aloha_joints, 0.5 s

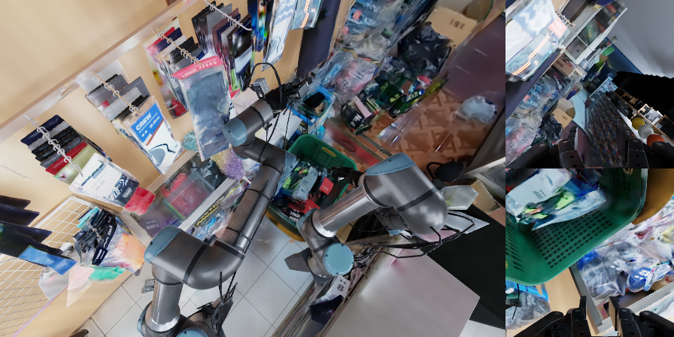R joints 3 -64 138 -138 -39 -93, 356 -596 -12, 76 32 -56, -8 91 41, 31. L joints 35 -51 55 -180 -110 -222, 562 -421 565, 25 -96 -6, -69 -23 69, 50. Camera 139 -9 1252, 31 -16 -94, -47 -88 0
[0.605, -0.894, 0.955, -3.136, -1.921, -3.876, 0.57, 0.049, -1.120, 2.411, -2.403, -0.680, -1.623, 0.36]

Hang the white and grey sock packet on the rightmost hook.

[0.605, -0.894, 0.955, -3.136, -1.921, -3.876, 0.57, 0.224, -0.837, 2.152, -2.602, -0.957, -1.198, 0.37]
